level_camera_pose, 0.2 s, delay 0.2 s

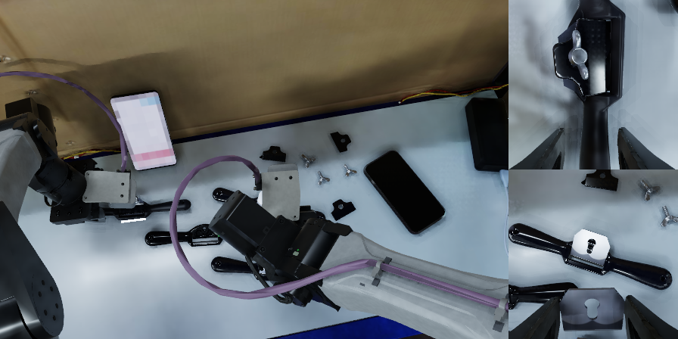R 34 650 211, -3 82 57, 100 -1 7, 43. L -273 716 253, 18 98 0, 8 -1 -100, 36. Camera 739, 0 91 42, 100 0 0
R508662303497582557600499507043 L432679313518598500508499400036

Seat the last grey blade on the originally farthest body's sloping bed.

R491665302498582558600498506039 L430668312523597502510500401036
